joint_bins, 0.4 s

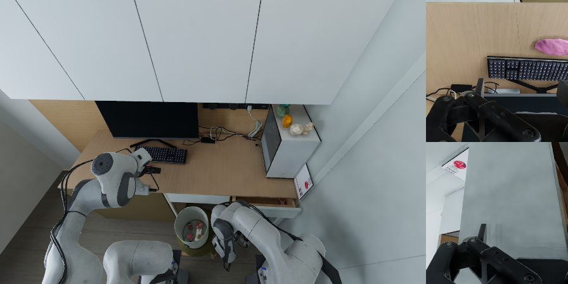R joints 48 96 9 -93 -79 55 127, 339 -230 -129, 62 -65 44, 59 0 -81, 88. L joints 2 -63 8 -160 3 125 6, 350 353 387, 47 -1 -88, 3 100 0, 87. Camera -79 2 1111, 66 5 -75, 5 -100 -2

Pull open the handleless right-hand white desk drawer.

138 128 133 129 160 130 148 254 128 128 128 128 128 128 128 254
